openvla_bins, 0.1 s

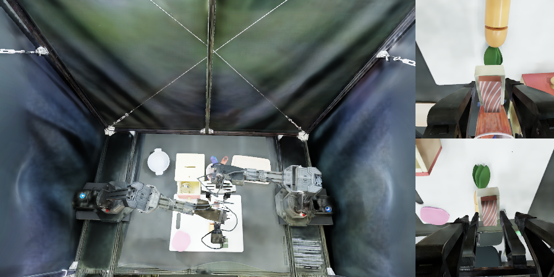R 44 286 1057, -3 68 73, 100 3 1, 53. L 43 355 1077, -2 29 96, -100 -3 -1, 38. Camera 1236, 2 -44 -90

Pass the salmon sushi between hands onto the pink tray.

128 128 128 128 128 128 219 128 128 128 128 128 128 101
